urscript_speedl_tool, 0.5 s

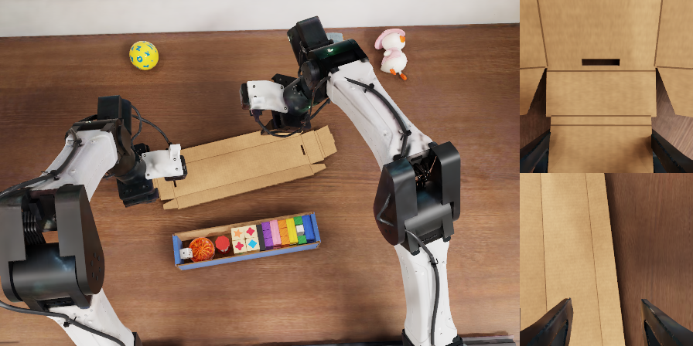R 10 780 419, -58 81 -1, -16 -11 98, 50. L -232 870 315, 9 99 5, 26 2 -97, 65. Camera 896, 0 93 37, 100 0 0

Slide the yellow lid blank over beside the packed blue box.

speedl(in_tool([0.000, 0.000, 0.000, 0.00, 0.00, 0.00]), a=5) # right
rq_move(126) # right
speedl(in_tool([0.036, -0.007, 0.006, 0.00, 0.01, 0.09]), a=5) # left
rq_move(95) # left
